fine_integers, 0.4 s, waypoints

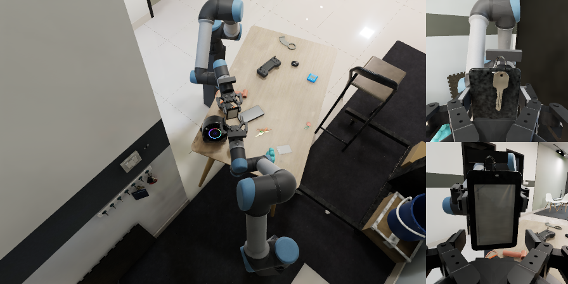R -85 -78 314, 13 99 -1, 99 -13 0, 82. L -85 -65 359, 1 -99 -16, -100 -1 0, 64. Camera -354 -812 1562, 10 44 -89, 97 -22 -1
-8523,-7807,31432,-13139,-11514,-13043,8203,-8493,-6501,35934,13319,-13196,11314,6363

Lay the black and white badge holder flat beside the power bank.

-9055,-11658,31487,-13128,-11508,-13057,8491,-7701,-6259,35573,13625,-13231,11211,2366
